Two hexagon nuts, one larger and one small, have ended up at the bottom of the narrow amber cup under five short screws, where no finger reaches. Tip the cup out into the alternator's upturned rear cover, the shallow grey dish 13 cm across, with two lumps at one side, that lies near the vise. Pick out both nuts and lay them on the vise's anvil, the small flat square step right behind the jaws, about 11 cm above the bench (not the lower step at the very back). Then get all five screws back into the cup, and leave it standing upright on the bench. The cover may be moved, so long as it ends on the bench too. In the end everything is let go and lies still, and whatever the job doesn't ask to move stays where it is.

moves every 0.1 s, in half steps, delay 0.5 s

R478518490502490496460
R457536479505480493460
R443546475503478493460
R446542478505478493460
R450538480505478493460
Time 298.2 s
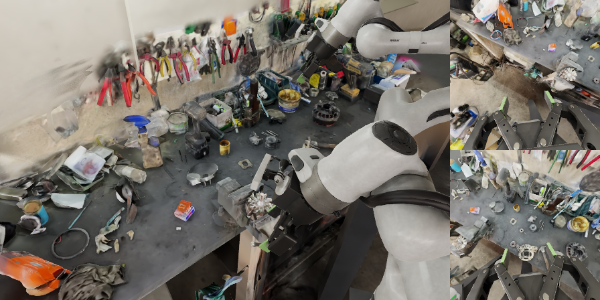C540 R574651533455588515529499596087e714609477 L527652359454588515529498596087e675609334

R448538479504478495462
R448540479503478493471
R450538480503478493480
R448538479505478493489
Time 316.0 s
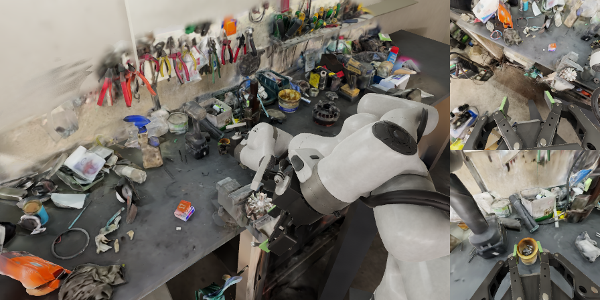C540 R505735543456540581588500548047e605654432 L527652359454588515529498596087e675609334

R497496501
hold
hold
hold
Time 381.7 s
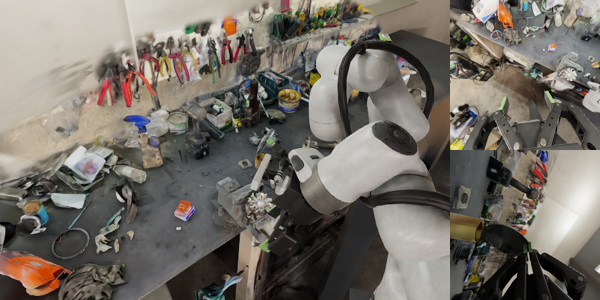C540 R550707512439471574475419447006e596611476 L527652359454588515529498596087e675609334

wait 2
R498496484504494486495
R498492469507490470495
R498490464507486464495
R499488473509488465495
R496502474509488465495
R497506472507488464495
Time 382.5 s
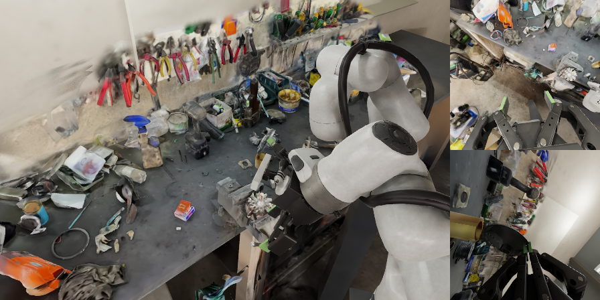C540 R550707512438471573473420446006e597609476 L527652359454588515529498596087e675609334

R496508470509488465495
R497512468509488465495
R496520463509488465495
R497522462509490465495
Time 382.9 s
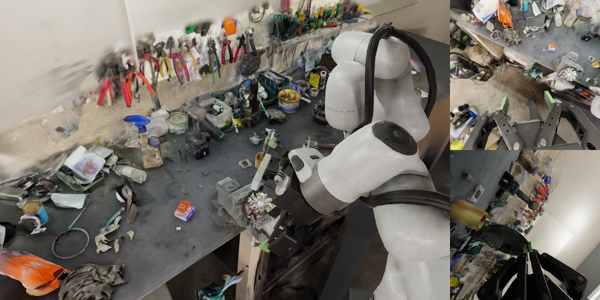C540 R550706505427484566459433438006e608599477 L527652359454588515529498596087e675609334

R498524464509490465495
R498526464509488465495
R498524471508488466495
R499524473508490466495
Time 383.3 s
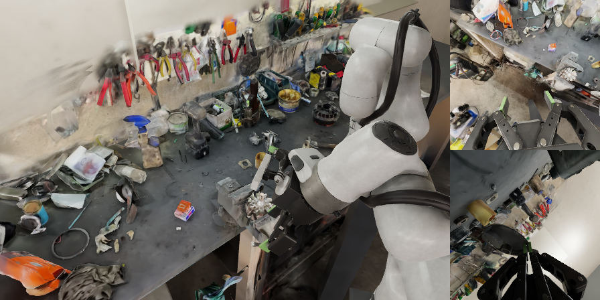C540 R550708498419500559449450430006e620591479 L527652359454588515529498596087e675609334

R496526474509490465495
R496526474509488465495
R496528479509490465495
R498528479509490465495
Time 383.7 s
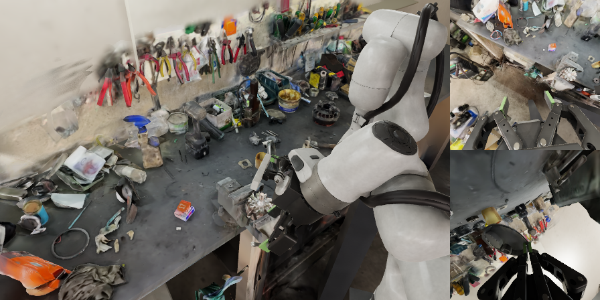C540 R550714491417518553444470423006e629587481 L527652359454588515529498596087e675609334

R496530479509490465495
R496530479509490465495
R498534484509490465495
R498536484509490465495
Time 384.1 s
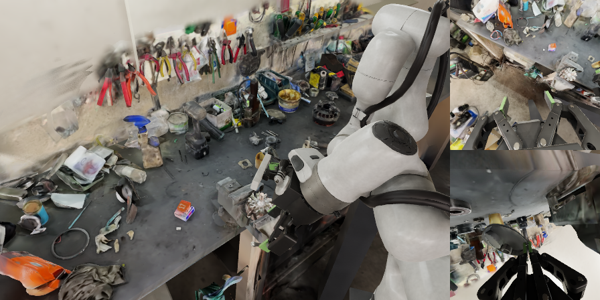C540 R550719485420535548445490417006e635585483 L527652359454588515529498596087e675609334

R498538486509490465495
R496536483510490463495
R498536484510490463495
R498536486509490465495
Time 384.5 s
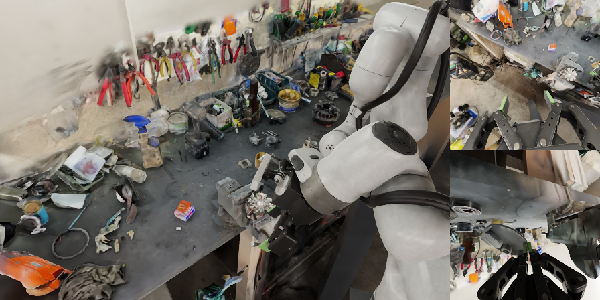C540 R550725481426550545451507413006e636585484 L527652359454588515529498596087e675609334

R499522493504496480495
R498520495504496482495
R500520491505492478495
R498524490505496478495
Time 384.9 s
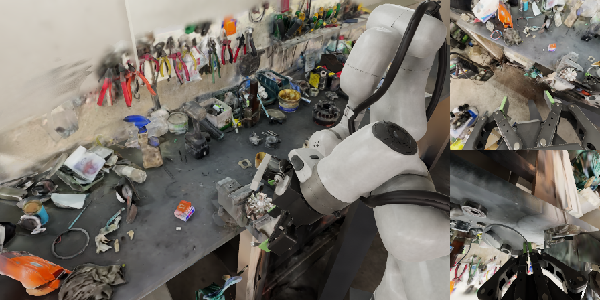C540 R550733477440567544465527410006e630586485 L527652359454588515529498596087e675609334

R495514496504498486495
R500512500
R499512502
R497518501
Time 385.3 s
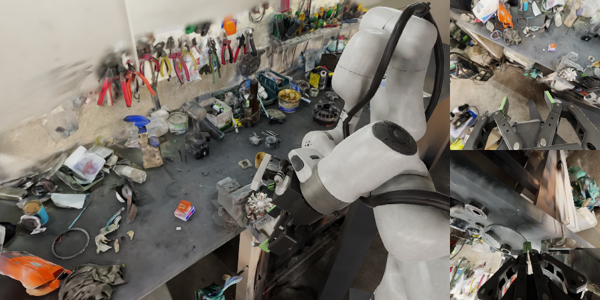C540 R551737475448573544474536410006e626588485 L527652359454588515529498596087e675609334

R496516500
R496512500
R497510501
R497508501
